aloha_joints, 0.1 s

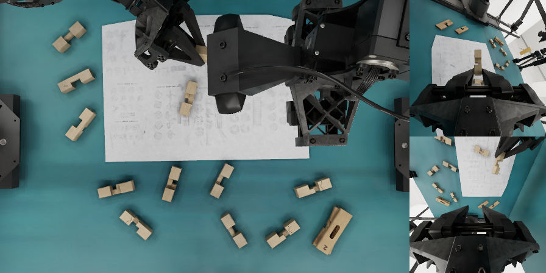R joints -13 0 -2 1 92 -13, 71 -116 264, -1 0 -100, 100 3 -1, 36. L joints 40 22 20 -76 58 89, 154 16 113, -46 -73 -50, -85 22 47, 19. Camera -4 6 698, 2 0 -100, 1 -100 0
[0.691, 0.386, 0.342, -1.331, 1.015, 1.561, 0.29, -0.219, 0.004, -0.033, 0.011, 1.603, -0.228, 0.56]

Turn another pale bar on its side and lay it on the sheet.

[0.732, 0.372, 0.424, -1.181, 0.854, 1.928, 0.00, -0.220, 0.009, -0.036, 0.007, 1.609, -0.224, 0.55]
